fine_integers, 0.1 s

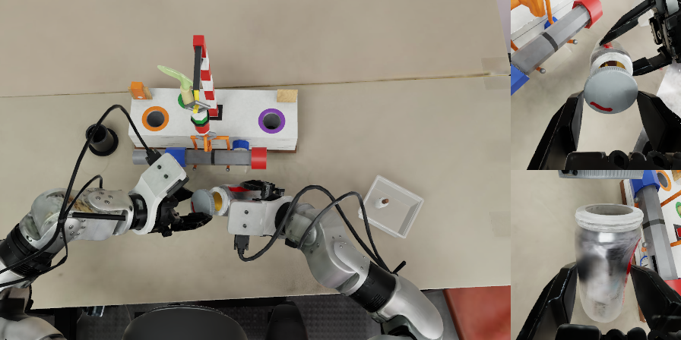R 280 -30 86, 39 64 -66, 90 -13 41, 48. L 261 40 125, 23 -69 -69, -75 -57 32, 50. Camera 79 -54 924, 29 0 -96, 1 -100 0
28005,-2975,8606,-18844,-19446,-11992,4810,26068,3965,12524,22547,-9353,6861,4975

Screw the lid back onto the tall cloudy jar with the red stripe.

28395,-3049,8908,-18878,-19520,-12226,503,25911,3633,12715,22338,-9401,6852,907
